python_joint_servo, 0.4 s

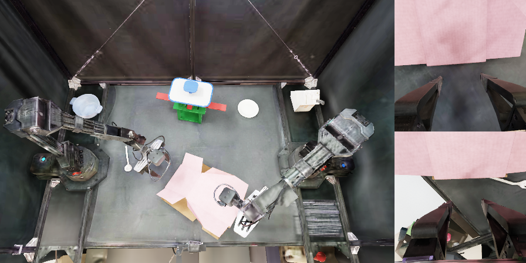R joints 37 4 16 1 69 70, -226 -178 119, -4 1 -100, 83 -56 -4, 44. L joints 14 -2 54 -75 29 113, -24 125 46, -37 -55 -75, -82 57 0, 59. Camera -308 4 1033, 42 -2 -91, -2 -100 1
right.servo_j([0.654, 0.064, 0.276, 0.014, 1.210, 1.228])
right.gripper.move(0.044)
left.servo_j([0.239, -0.034, 0.948, -1.318, 0.513, 1.970])
left.gripper.move(0.059)

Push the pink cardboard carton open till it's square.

right.servo_j([0.640, 0.135, 0.338, 0.000, 1.111, 1.222])
left.gripper.move(0.058)
